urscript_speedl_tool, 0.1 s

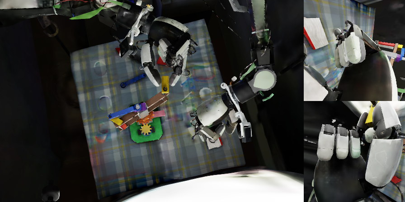R 31 761 200, 1 48 -88, -100 2 0, 14, tips 39 94 70, 40 53 75, 22 77 8, 37 76 -6, 51 75 -20. L 199 1036 104, 6 98 -18, -96 0 -29, 61, tips 43 -114 70, 41 -27 72, 27 -70 9, 41 -69 -5, 55 -66 -17. Camera 1104, 0 98 20, 100 0 0

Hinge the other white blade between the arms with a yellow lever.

speedl(in_tool([0.000, 0.000, 0.000, 0.00, 0.00, 0.00]), a=5) # right
rq_move(255) # right
set_thumb([0.000, 0.000, 0.000]) # right
set_index([0.000, 0.000, 0.000]) # right
set_middle([0.000, 0.000, 0.000]) # right
set_ring([0.000, 0.000, 0.000]) # right
set_little([0.000, 0.000, 0.000]) # right
speedl(in_tool([0.000, 0.000, 0.000, 0.00, 0.00, 0.00]), a=5) # left
rq_move(75) # left
set_thumb([0.000, 0.000, 0.000]) # left
set_index([0.000, 0.000, 0.000]) # left
set_middle([0.000, 0.000, 0.000]) # left
set_ring([0.000, 0.000, 0.000]) # left
set_little([0.000, 0.000, 0.000]) # left
